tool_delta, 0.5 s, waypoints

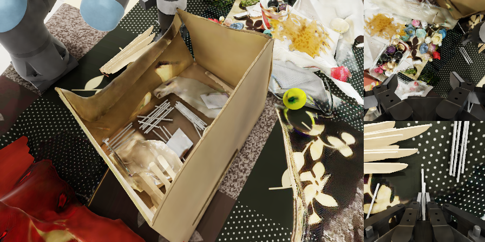R -26 595 554, -1 100 0, 74 0 68, 5. L 173 285 658, 1 100 -3, -99 0 -12, 85. Camera 615, 0 89 45, 100 0 0

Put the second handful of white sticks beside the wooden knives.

R520511485500500500496 L500500500
